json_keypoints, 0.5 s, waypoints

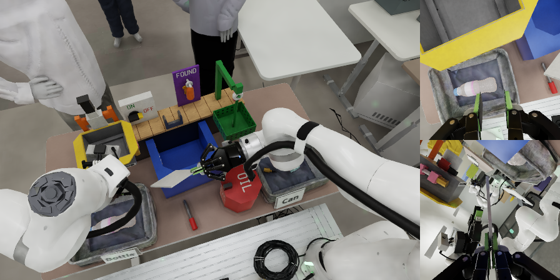R 365 1 260, -5 98 -17, -77 -14 -62, 6. L 358 241 285, 34 -1 -94, -17 -98 -5, 32. Camera 53 45 988, 48 -15 -86, -29 -96 0
{"right": {"points": [370.5, -117.4, 279.5, 374.7, 2.7, 267.6, 354.7, -1.0, 251.6]}, "left": {"points": [317.6, 241.9, 398.2, 353.7, 215.3, 283.9, 362.7, 266.5, 286.7]}}

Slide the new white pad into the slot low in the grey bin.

{"right": {"points": [370.7, -117.3, 279.5, 372.5, 2.3, 265.8, 357.0, -0.5, 253.4]}, "left": {"points": [279.3, 171.3, 402.2, 322.2, 153.3, 288.6, 352.2, 192.3, 305.7]}}
